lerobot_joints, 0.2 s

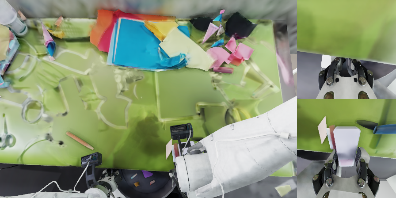R joints 24 -82 -54 -128 100 42 -26, 199 -100 26, 10 -5 -99, 19 -98 6, 59. L joints 58 -35 16 -124 -42 44 49, 147 170 -67, 41 -12 -91, 32 -91 26, 8. Camera 202 8 752, 28 5 -96, 4 -100 -4
{"right_j1.pos": 24.0, "right_j2.pos": -82.4, "right_j3.pos": -53.6, "right_j4.pos": -128.3, "right_j5.pos": 100.0, "right_j6.pos": 41.9, "right_j7.pos": -25.8, "right_grip.pos": 49, "left_j1.pos": 57.7, "left_j2.pos": -34.9, "left_j3.pos": 15.6, "left_j4.pos": -123.8, "left_j5.pos": -41.9, "left_j6.pos": 44.0, "left_j7.pos": 48.6, "left_grip.pos": 6}

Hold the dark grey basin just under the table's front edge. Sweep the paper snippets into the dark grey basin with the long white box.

{"right_j1.pos": 26.4, "right_j2.pos": -88.5, "right_j3.pos": -53.9, "right_j4.pos": -125.6, "right_j5.pos": 93.8, "right_j6.pos": 40.7, "right_j7.pos": -18.4, "right_grip.pos": 17, "left_j1.pos": 57.7, "left_j2.pos": -34.9, "left_j3.pos": 15.6, "left_j4.pos": -123.8, "left_j5.pos": -41.9, "left_j6.pos": 44.0, "left_j7.pos": 48.6, "left_grip.pos": 0}
